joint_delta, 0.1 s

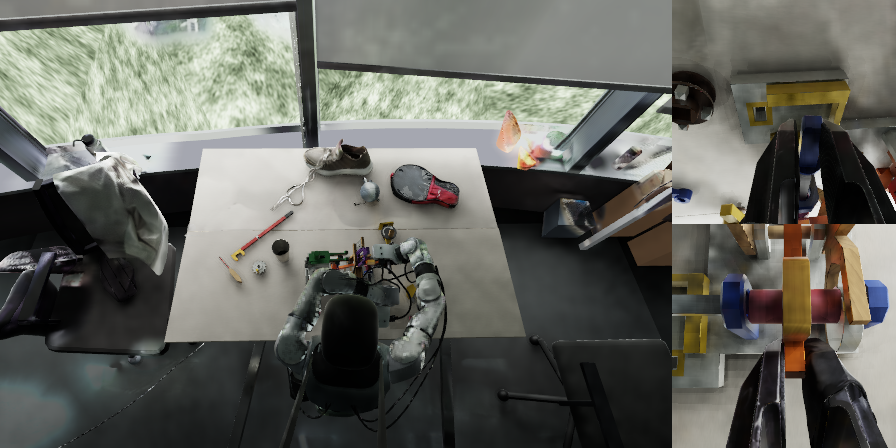R joints -80 -41 89 58 50 -16 73, 335 -93 51, -8 63 -77, 99 13 0, 10. L joints -114 -1 -103 10 -6 18 -72, 215 -80 57, 23 16 -96, -11 98 13, 11. Camera -92 37 1154, 46 1 -89, 7 -100 2

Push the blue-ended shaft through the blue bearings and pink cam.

R500500500499500500499490 L492503483513485486514489
